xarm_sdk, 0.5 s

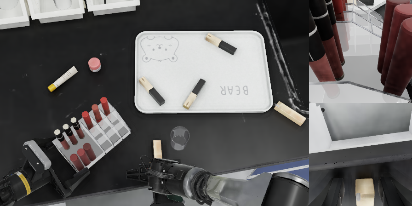R 240 -49 15, 30 -3 -95, 8 100 -1, 36. L 312 167 27, 47 -78 -41, -85 -52 1, 93. Camera 0 8 968, 41 -7 -91, -17 -99 0
right.set_servo_cartesian([239.7, -49.0, 15.1, -179.6, 17.5, 175.6])
right.set_gripper_position(308)
left.set_servo_cartesian([312.2, 167.0, 26.7, 178.9, -65.6, -57.4])
left.set_gripper_position(806)

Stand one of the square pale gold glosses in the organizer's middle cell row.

right.set_servo_cartesian([239.1, -49.0, 11.6, -179.0, 17.0, 175.8])
right.set_gripper_position(98)
left.set_servo_cartesian([312.3, 166.9, 26.9, 178.9, -65.6, -57.4])
left.set_gripper_position(717)
